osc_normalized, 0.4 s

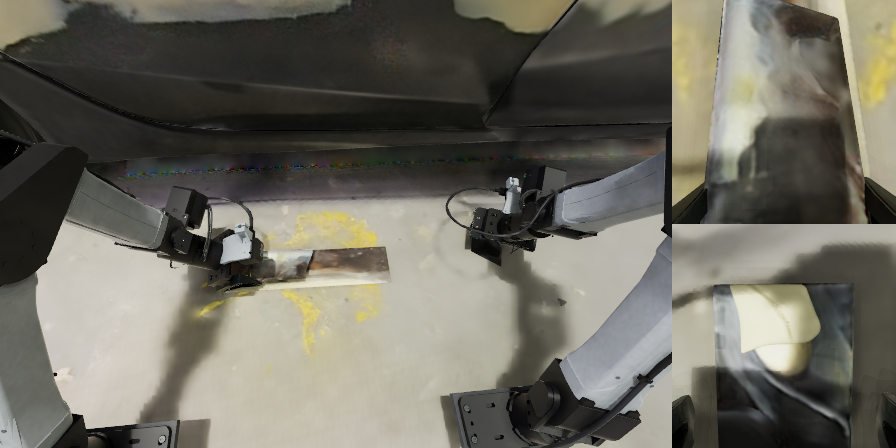R 359 -427 26, 36 -12 -93, -33 -95 -1, 89. L 308 122 23, -1 -70 -72, -100 0 2, 69. Camera 57 2 670, 47 -8 -88, -8 -100 5

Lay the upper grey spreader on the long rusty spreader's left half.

[0.001, 0.002, -0.057, 0.000, 0.000, 0.000, -0.80, 0.002, 0.000, -0.014, -0.005, 0.001, 0.000, -0.30]
